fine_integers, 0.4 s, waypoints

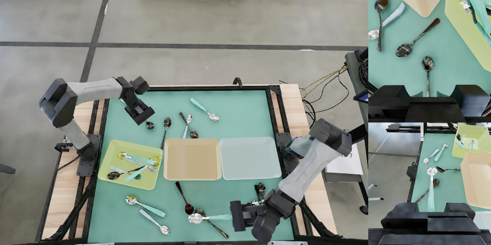R -275 -170 87, -5 67 -74, 100 7 -1, 17. L 207 249 59, -11 -19 -98, -63 77 -7, 37. Camera -297 19 1019, 42 0 -91, -1 -100 -1
-27550,-16984,8697,-17192,-18393,-6567,1685,20663,24852,5893,9907,-27951,2077,3676

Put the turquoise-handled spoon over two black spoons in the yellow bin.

-24102,-12269,10111,-17309,-18393,-6558,20,22026,25095,2165,10455,-27555,1341,3680
